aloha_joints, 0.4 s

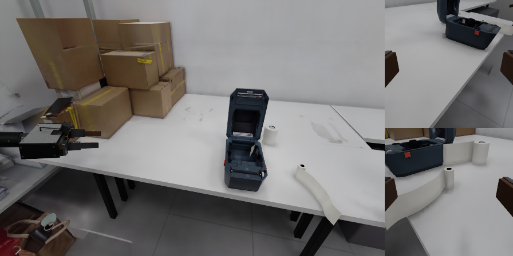R joints 29 60 -126 -108 96 -97 12, 457 -560 139, 73 66 -18, 67 -74 -2, 74. L joints -57 73 114 -120 -76 -82 -29, 606 313 199, 32 -92 -22, -93 -35 10, 74. Torso joints 372. Base. Camera 124 0 534, 85 0 -52, 0 -100 0
[-0.994, 1.270, 1.990, -2.091, -1.319, -1.432, -0.508, 1.00, 0.513, 1.055, -2.199, -1.893, 1.684, -1.697, 0.201, 1.00, 0.372, 0.000, 0.000, 0.000]

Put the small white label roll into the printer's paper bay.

[-0.994, 1.270, 1.990, -2.091, -1.319, -1.432, -0.508, 1.00, 0.467, 1.053, -1.979, -1.790, 1.672, -1.476, 0.227, 1.00, 0.372, 0.000, 0.000, -0.001]
